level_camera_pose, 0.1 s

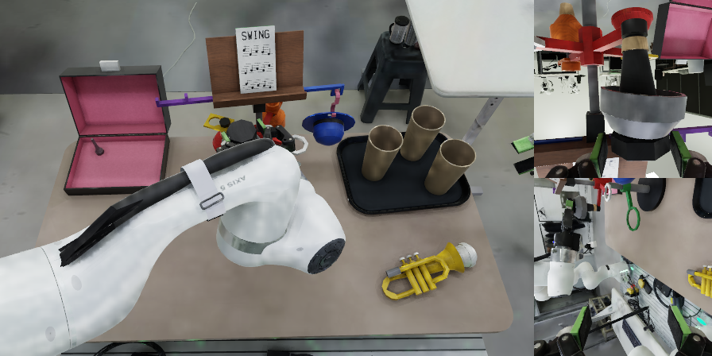R 449 602 422, -86 50 -10, 49 87 8, 87. L -56 621 511, -40 26 88, -91 1 -41, 71. Camera 982, -1 84 54, 100 1 0
R612650356414550490549587508087 L486655378460526588409501459071

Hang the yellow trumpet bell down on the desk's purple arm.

L489654371460526588409500458070
